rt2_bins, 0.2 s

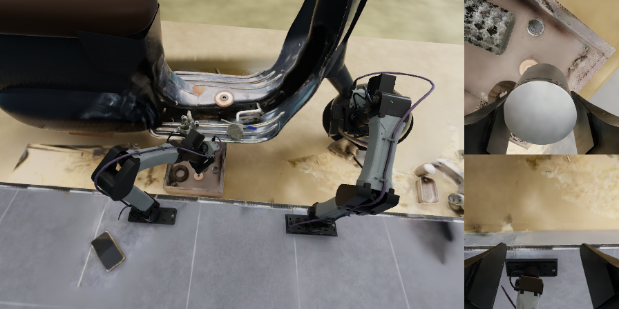R 267 -388 231, 45 -1 -89, -1 -100 1, 87. L 249 156 -54, 30 -38 -87, -83 -56 -4, 61. Camera -197 -7 866, 49 2 -87, 6 -100 1

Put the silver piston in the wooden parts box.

0 128 128 128 128 128 128 0 128 130 94 126 129 110 139
